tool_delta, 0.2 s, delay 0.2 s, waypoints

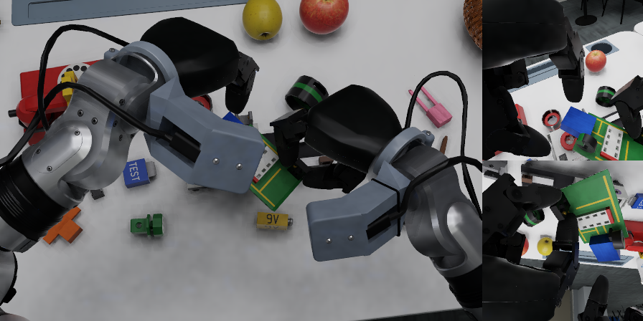R 67 621 216, -31 95 -5, -73 -20 66, 18, tips 5 72 126, 4 97 121, -41 42 60. L -27 561 241, 7 98 -21, -72 -9 -69, 49, tips 3 -56 120, -2 -119 127, -40 -49 61. Camera 776, 0 94 34, 100 0 0

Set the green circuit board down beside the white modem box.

R509496498499501497482 L500500500501501500497t500500500i500500500
